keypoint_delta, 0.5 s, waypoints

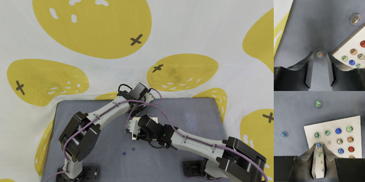R 29 822 110, -57 81 12, 20 -1 98, 13. L -14 832 237, 21 97 14, 57 -1 -82, 30. Camera 851, 1 91 41, 100 -1 0

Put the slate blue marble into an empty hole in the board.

R500500500497500485503499514 L500500500486500519513500479
